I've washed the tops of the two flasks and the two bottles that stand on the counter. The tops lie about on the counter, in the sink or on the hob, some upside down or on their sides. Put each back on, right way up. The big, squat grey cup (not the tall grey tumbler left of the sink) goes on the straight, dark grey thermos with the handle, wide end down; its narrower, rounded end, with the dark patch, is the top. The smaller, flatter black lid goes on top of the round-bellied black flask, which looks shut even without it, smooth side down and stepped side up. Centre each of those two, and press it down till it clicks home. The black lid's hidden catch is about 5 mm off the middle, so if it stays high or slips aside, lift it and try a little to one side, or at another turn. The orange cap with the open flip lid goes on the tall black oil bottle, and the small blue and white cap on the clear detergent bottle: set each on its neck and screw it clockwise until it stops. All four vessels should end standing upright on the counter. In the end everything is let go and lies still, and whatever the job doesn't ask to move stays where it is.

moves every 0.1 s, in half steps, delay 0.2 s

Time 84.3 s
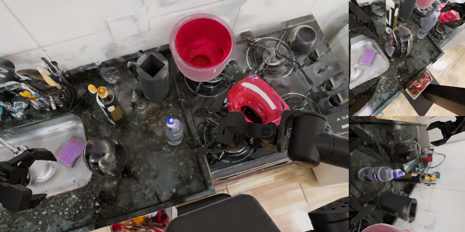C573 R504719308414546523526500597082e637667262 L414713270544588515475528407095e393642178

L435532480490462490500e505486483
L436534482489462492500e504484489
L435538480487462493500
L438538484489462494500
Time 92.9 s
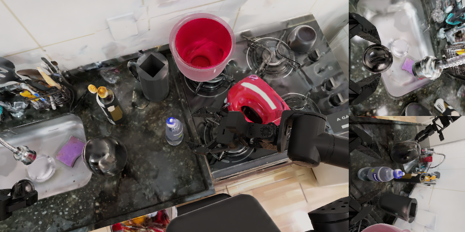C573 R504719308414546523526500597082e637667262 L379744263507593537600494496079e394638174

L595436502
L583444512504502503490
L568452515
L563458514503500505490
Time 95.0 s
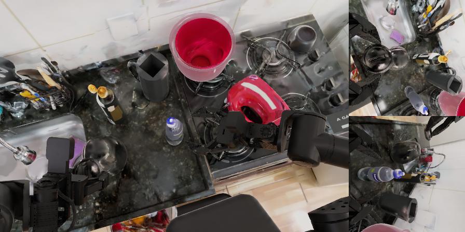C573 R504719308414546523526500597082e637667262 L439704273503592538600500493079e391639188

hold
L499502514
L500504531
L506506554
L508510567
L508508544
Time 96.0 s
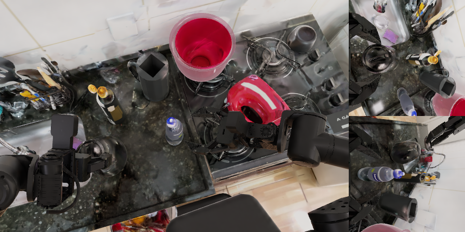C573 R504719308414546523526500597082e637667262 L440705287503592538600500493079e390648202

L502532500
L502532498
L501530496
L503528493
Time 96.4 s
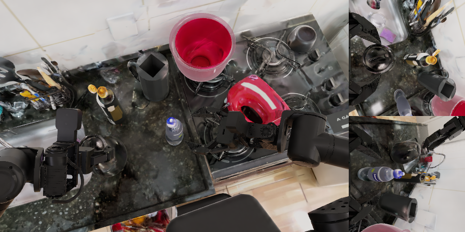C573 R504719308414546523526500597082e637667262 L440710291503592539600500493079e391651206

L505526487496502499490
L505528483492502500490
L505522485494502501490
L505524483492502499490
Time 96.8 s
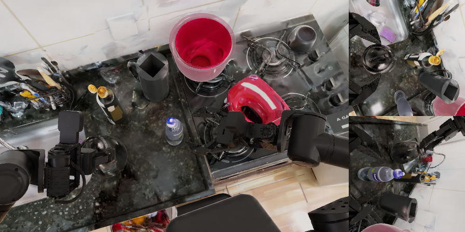C573 R504719308414546523526500597082e637667262 L440713291503592539600500493079e391651205

L506528479492502499490
L506526481492502499490
L506526481492502499490
L507518487
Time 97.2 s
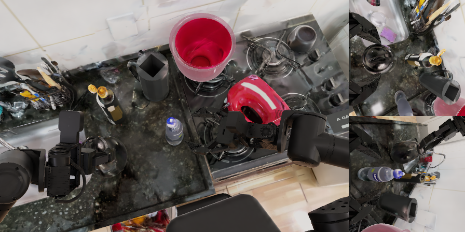C573 R504719308414546523526500597082e637667262 L440715290503593537600500493079e391652206

L506514489496502499490
L505510493
L504506499500502500490
L503502505502500500490
L502504502
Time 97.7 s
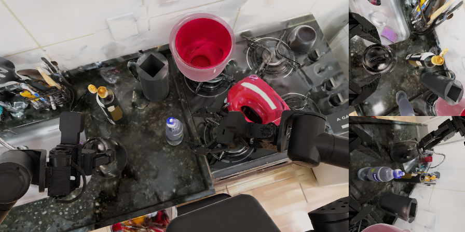C573 R504719308414546523526500597082e637667262 L440715290503593537600500492079e391652206

L500504500
L500504498
L500504498
L500504498
L500504498
L500504498
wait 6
L500502500
L500500500
L502498502502500500490
L499496504
L499494504
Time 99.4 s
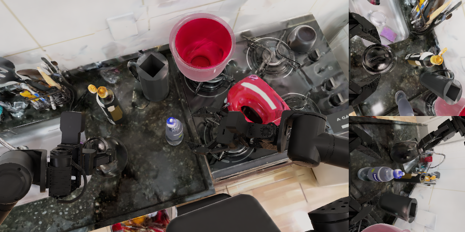C573 R504719308414546523526500597082e637667262 L440715291503592538600500493079e391652206

L499494504
L499494504
L501494504
L499496504
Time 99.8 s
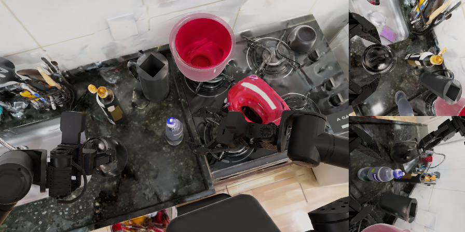C573 R504719308414546523526500597082e637667262 L440715291503592538600500492079e391652206

L501496504
L499496504
L500496502
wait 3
L500502498
L501506494498500500490
L502512488496502499490
L503516484494502499490
L500514488
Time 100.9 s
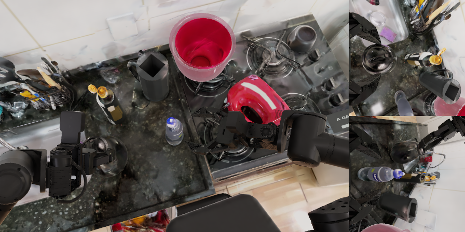C573 R504719308414546523526500597082e637667262 L440714291503592538600500492079e391652206

L500516488494500501490
L501518484492500500490
L501518486494500499490
L501518486
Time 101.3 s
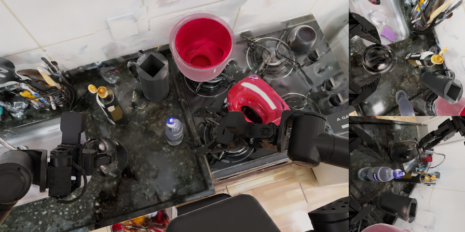C573 R504719308414546523526500597082e637667262 L440715290503593537600500492079e391652206

L500514490
L499512494498502502490
L500508500500502502490
L499504504502500500490
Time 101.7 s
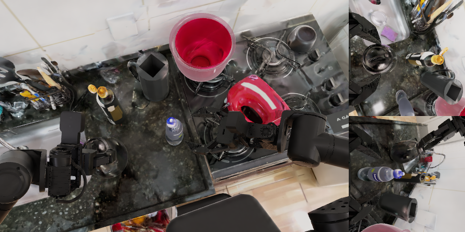C573 R504719308414546523526500597082e637667262 L440715290503593537600499492079e391652206

L498504502
L498504498
L498504498
L499504496
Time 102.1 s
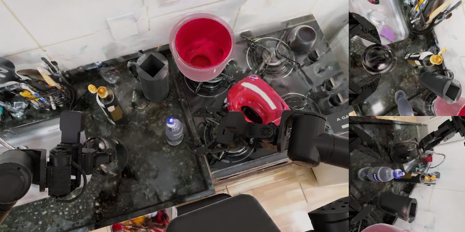C573 R504719308414546523526500597082e637667262 L440715291503592538600499492079e391652206

L499506496
L498506498
L500504498
L500504498
L500504498
L500504498
L500504498
L500504498
L500504498
L498504498500500502517
L498504498500500502517
L500502498500500500515
L502498500500500500508
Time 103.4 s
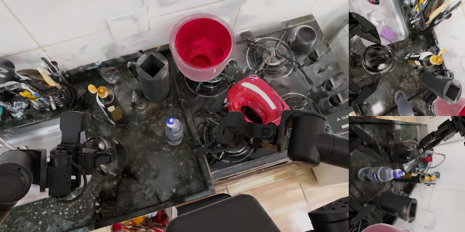C573 R504719308414546523526500597082e637667262 L440716290502593538600500493086e391652206

hold
hold
hold
hold
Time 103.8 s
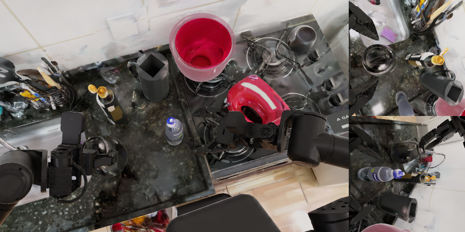C573 R504719308414546523526500597082e637667262 L440715290502593538600501492095e391652206

L502488498
L500478498
L499460494502500498500
L496448487502498498500
L491450470507490493500
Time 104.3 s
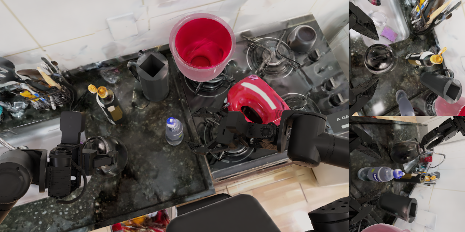C573 R504719308414546523526500597082e637667262 L441712289504593537600499492095e391650203

L492458456511486486500
L488478437512482482500
L489492429512478480500
L488502445506486489500
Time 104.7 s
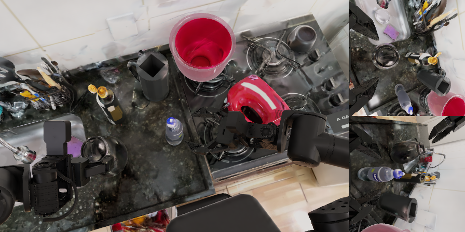C573 R504719308414546523526500597082e637667262 L441703282511589544599488501095e392640189

L494514444507486487500
L502518437512482478500
L496516446505486487500e556442419
L503520452505486485500e557456433
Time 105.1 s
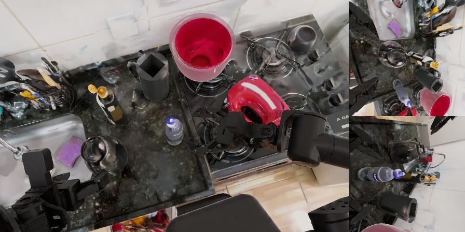C573 R504719308414546523526500597082e637667262 L441704273516584552597476509095e398626168

L512528445513484476500
L519542430511480472500
L526544438512478470500
L537546446512480468500
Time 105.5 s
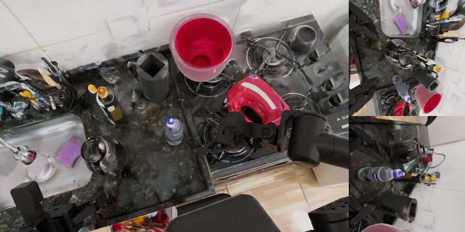C573 R504719308414546523526500597082e637667262 L442708263522577560591462515095e411617151

L542548451512480468500
L550548461512478468500
L553548467510478467500
L536532480504488478500
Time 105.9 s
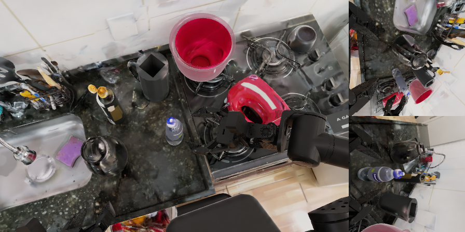C573 R504719308414546523526500597082e637667262 L449716253528564572579442521095e421618142

L539530489506488481500
L547528497510486479500
L549530491506488479500e483550505
L541520498505490485500e482546507
